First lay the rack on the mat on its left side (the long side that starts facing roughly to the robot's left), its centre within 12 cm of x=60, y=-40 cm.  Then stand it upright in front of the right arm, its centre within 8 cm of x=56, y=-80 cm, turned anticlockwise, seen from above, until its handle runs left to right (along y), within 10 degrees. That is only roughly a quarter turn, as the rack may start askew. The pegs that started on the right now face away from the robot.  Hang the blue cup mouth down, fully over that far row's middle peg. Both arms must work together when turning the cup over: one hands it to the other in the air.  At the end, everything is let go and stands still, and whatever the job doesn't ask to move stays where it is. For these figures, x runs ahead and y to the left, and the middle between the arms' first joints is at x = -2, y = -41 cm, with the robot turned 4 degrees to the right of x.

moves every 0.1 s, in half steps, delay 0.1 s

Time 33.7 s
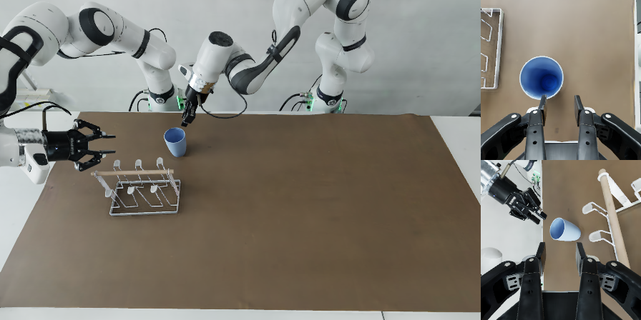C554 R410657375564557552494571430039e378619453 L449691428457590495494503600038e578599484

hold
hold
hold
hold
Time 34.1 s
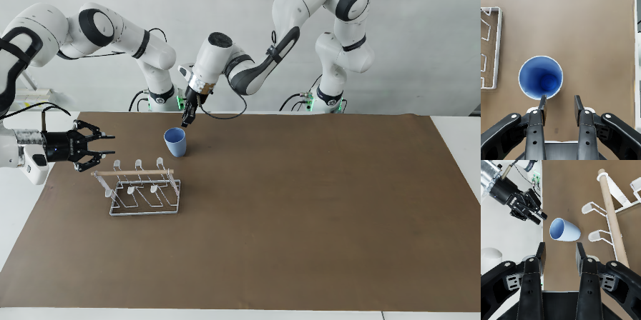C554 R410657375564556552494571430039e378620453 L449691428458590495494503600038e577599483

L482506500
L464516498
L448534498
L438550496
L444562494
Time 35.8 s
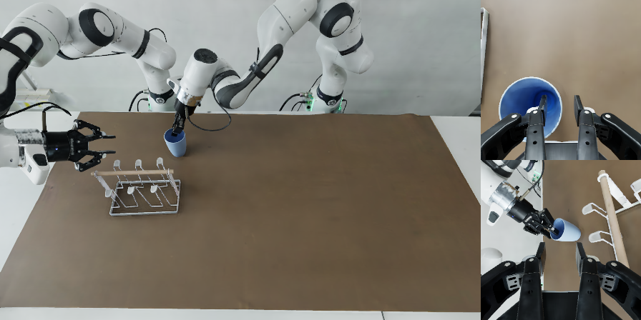C554 R411657375564556552494571430039e378620453 L438704428458590495494503600030e567608477

L502502500500500500477
L504504502500500500492
L504504502500500500494
L504504502500500500494
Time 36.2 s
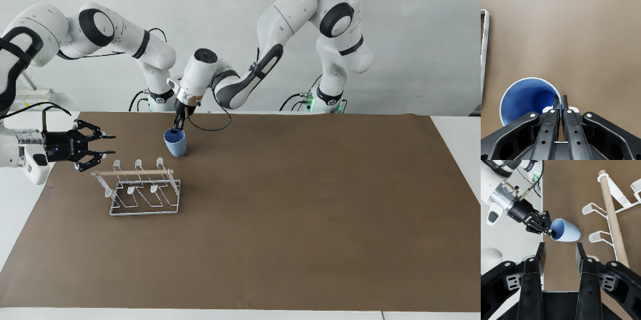C554 R411657375564556552494571430039e378620453 L438704427457590495494503600005e567608477

L504504502500500500494
L504504502
L504504502
L504504502
L504504502
L506480502502500502494
L506456502504498504494
L522414494510492512494
L538372486516486520494
L576350470524478532494
L612350460528474540494
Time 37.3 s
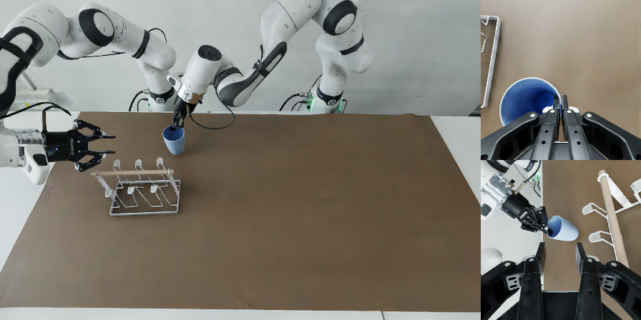C554 R411657375564556552494571430039e378620453 L438695425451587496488498599005e571605478

L642366452528470544494
L656384452528468544494
L656394456526466544494
L648396460526466544494
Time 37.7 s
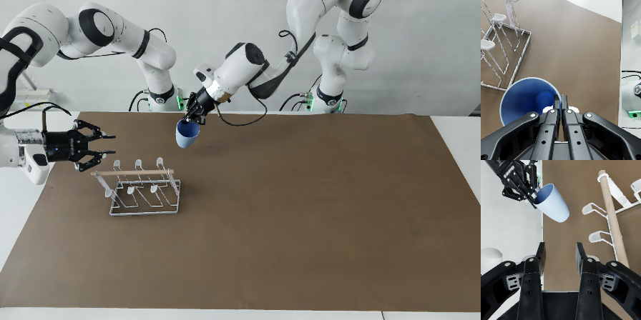C554 R411657375564556552494571430039e378620453 L455676414432573500474476594005e586595483

R514494504506506496500 L636398470528468546494
R528486506512512494500 L624396474528470548494
R558474512524524486512 L612398474528470550494
R584464516532534480512 L602398476528470550494
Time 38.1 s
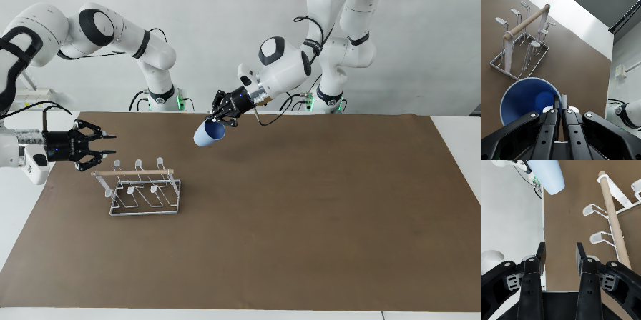C554 R411656375564556552493573432039e378620453 L474666405419559495464457583005e596590494

R604460524540544476520 L590402478528470552494
R616458530544548476509 L582404482526470554494
R630462538546550476516 L572408486526470556494
R640468542548552478508 L566410488524470556494
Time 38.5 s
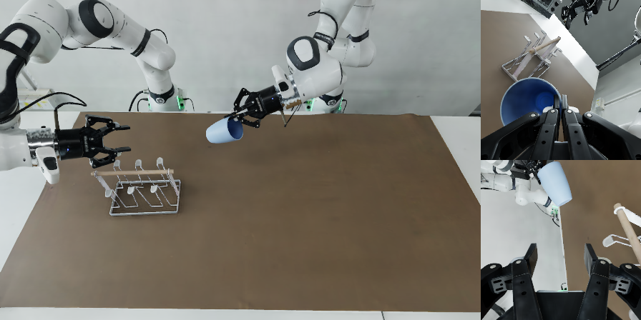C554 R427648375580536547491586449059e379613459 L491654397408537486463433564005e601587503

R656478544548552480515 L560412490524468556494
R664486546548554480508 L558412488522468556494
R670496544546552482513 L558412488522466556494
R670504542544552486506 L560410488522466556494
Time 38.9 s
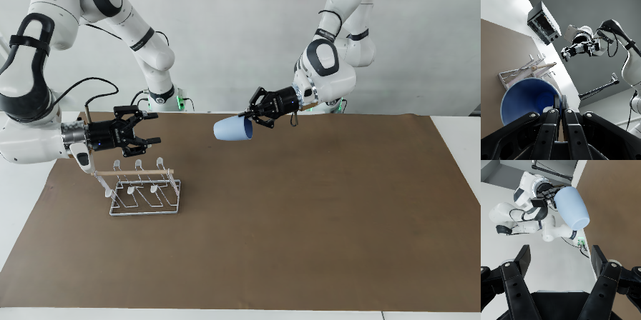C554 R451642379593515534495596473074e386601470 L501648392406517472471415545005e604587509

R654512538540548490510 L556410490522468554494
R640514532534544492500 L552412492520472550494
R602514522526534494506 L540420498514480542494
R574510514520528496500 L530426504508484534495
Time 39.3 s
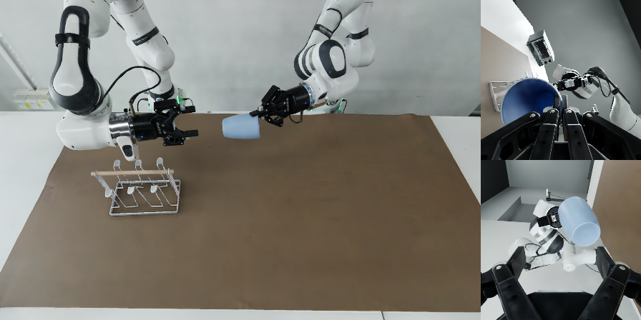C554 R476642385598502518499600493084e399592481 L509642388410502456484405528005e605587513

R534504502512520498500 L516436508500492526494
R510500494506516498500 L506442512496496520495
R496496488504512498500 L502446514494498516495
R494494486502510496500 L500448512492500514494
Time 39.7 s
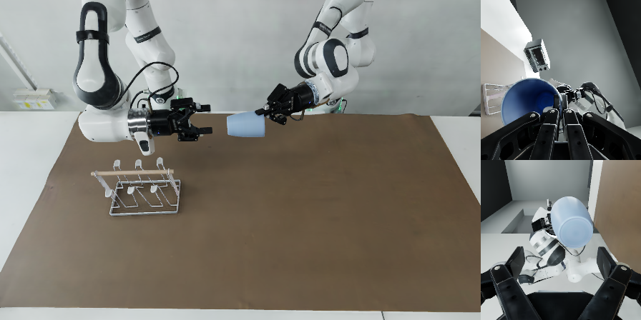C554 R484643387599501511499600499086e405590487 L512640387413498452490403522005e606587516

R492494486502510496500 L498448514492500512495
R492494488502510496500 L498446514492500512495
R492496492502508498500 L500456512492500510494
R494498496 L500470510494500506494
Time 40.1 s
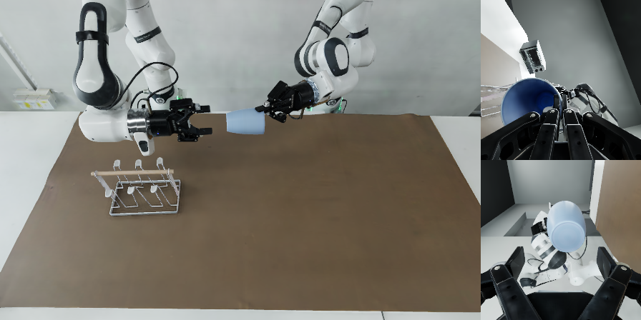C554 R484643386600500509500600500086e406590487 L512637387413495452493403523005e606587516

R496498500 L500486508
hold
L498504498
L498506496
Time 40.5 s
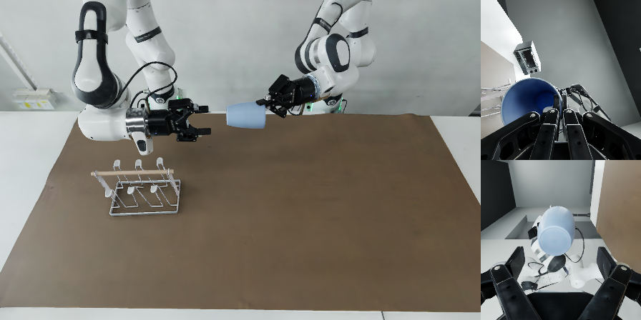C554 R483643386600500507500600500086e406589488 L512633389413491452496403526005e607587519

L498504496
L496504496
L496504496
L496504496
L496504496
L496504496
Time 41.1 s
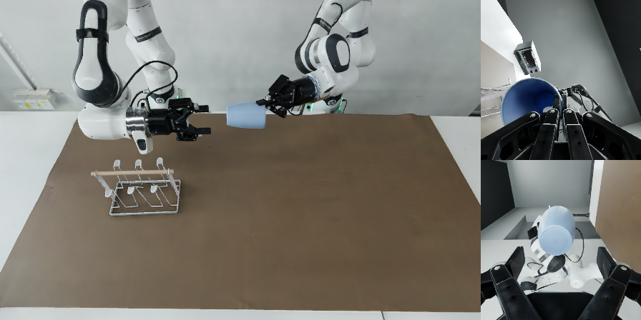C554 R483642386600500507500600500086e407589489 L512633389413491452496403526005e607587520

L496504496
L498504496
L498504496
L498502494
L498500496
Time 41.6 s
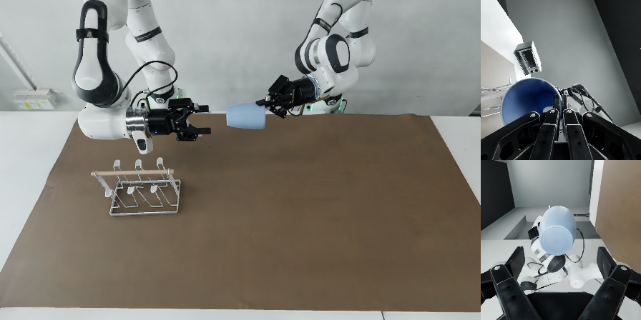C554 R483642386600500507500600500086e407589489 L512633389413491452495404526005e607587519

L498498496
L498496496
L498496496
L498496496
L498496496
hold
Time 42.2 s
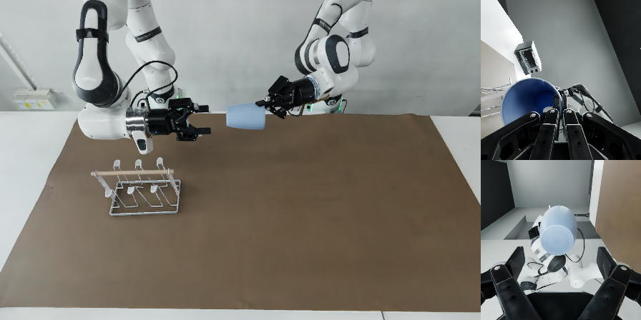C554 R483642386600500507500600500086e407589489 L512633389413491452495403526005e606587519

hold
hold
R520498502500500502500
R538498504498500506500
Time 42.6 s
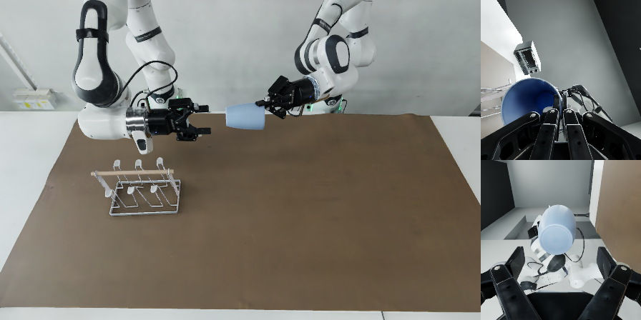C554 R483642386600500507500600500086e407589489 L512633388413491452496403526005e606587518

R562498506498502508500
R580496508498502510500
R580496510498502510500
R572496510498502510500
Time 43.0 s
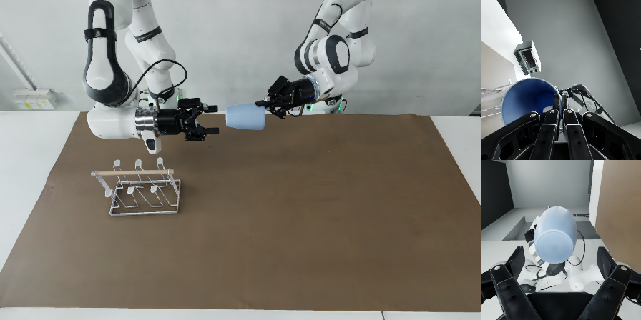C554 R491643387600501507499600501086e408589489 L512633388413491452496403526005e606587518

R554494506498502508500
R538492502498502506500
R522490500496502506500
R512490498496502506500
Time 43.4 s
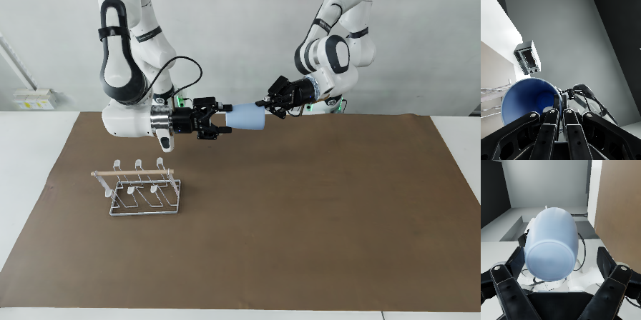C554 R498644388600503507497600501086e410589489 L512633388413491452496403526005e606587518

R508490496496502504500
R506492498
R506492498498502504460
R506492498498502504460
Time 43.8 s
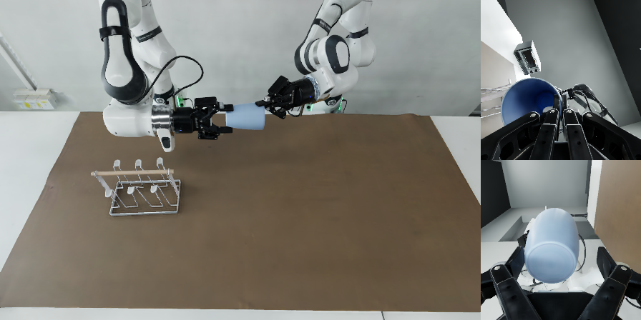C554 R499643388600503507497600501085e410589489 L512633388413491452496403526005e606587518

R506492500498502504460
R506498504498500506460 L498496504
R506504508498500506460 L494496506
R506504508498500504460 L494496508
